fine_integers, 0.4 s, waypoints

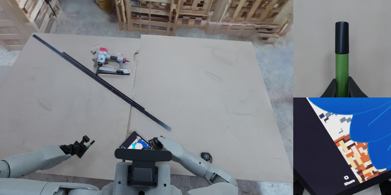R 323 -70 14, -7 9 -99, 93 37 -3, 90. L 307 422 76, 32 -27 -91, -63 -78 1, 14. Camera 52 -16 1310, 49 2 -87, 4 -100 0
32344,-6982,1405,-17115,-25072,-562,8964,30694,42154,7592,27585,-9770,6097,1401

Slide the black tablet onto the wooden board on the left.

32228,-1726,1673,-17065,-25003,-759,8897,33017,49711,7759,27704,-9691,6099,0
